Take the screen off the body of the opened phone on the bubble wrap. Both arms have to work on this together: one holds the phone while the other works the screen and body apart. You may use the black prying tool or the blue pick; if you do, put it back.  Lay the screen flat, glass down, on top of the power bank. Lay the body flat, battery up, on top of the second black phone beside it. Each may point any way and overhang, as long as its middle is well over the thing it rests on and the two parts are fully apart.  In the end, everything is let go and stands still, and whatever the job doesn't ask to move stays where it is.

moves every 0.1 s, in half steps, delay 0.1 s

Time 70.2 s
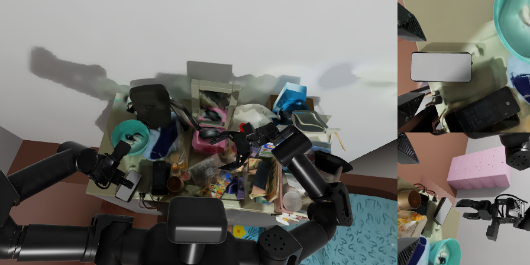C565 R515711320413542475473501596102e618707269 L421755305500600501591500458079e380643257

done
